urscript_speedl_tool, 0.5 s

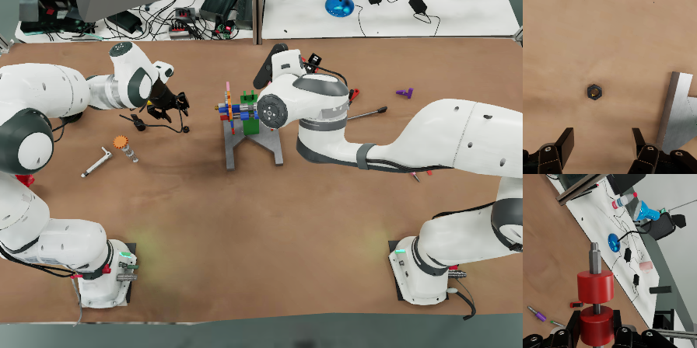R 131 743 628, 31 56 77, 47 -79 38, 38. L -311 1041 674, 23 97 2, 94 -23 26, 60. Camera 1172, 0 92 39, 100 0 0

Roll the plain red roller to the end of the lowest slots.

speedl(in_tool([0.014, -0.060, -0.110, -0.35, 0.29, -0.17]), a=5) # right
rq_move(255) # right
speedl(in_tool([0.015, -0.022, 0.056, 0.34, 0.07, -0.03]), a=5) # left
rq_move(74) # left
